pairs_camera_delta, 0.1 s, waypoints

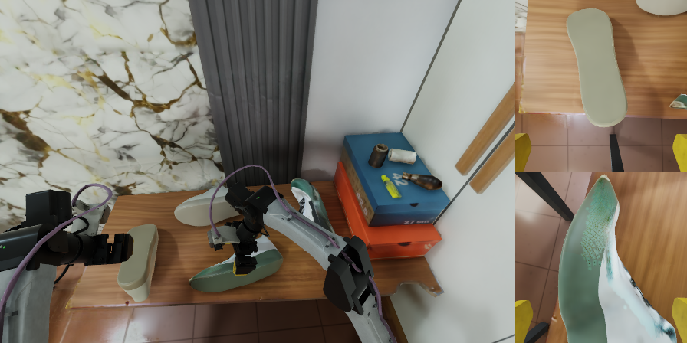R -73 245 770, -44 76 47, -31 -62 72, 94. L -365 184 626, -3 28 96, 100 -4 5, 94. Camera 872, -2 -69 -72

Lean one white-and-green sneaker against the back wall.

R: position x=-2 y=+1 z=+1 rotation rx=-0.4 ry=+0.3 rz=-0.1
